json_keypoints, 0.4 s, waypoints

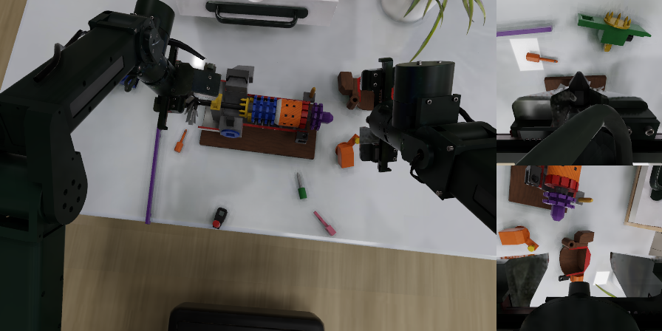R 460 -168 211, 55 11 -83, 82 14 56, 69. L 504 168 99, 7 -19 -98, 100 -5 8, 26. Camera 207 12 773, 24 2 -97, 7 -100 0
{"right": {"points": [394.4, -181.3, 310.8, 423.8, -174.5, 186.3, 496.8, -161.7, 236.4]}, "left": {"points": [496.4, 191.2, 216.3, 527.3, 166.8, 100.6, 481.5, 169.3, 97.0]}}

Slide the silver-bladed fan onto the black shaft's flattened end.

{"right": {"points": [393.9, -181.6, 310.7, 423.5, -174.8, 186.1, 496.8, -162.0, 236.7]}, "left": {"points": [495.6, 178.7, 215.6, 513.7, 155.0, 99.0, 493.8, 156.1, 97.4]}}
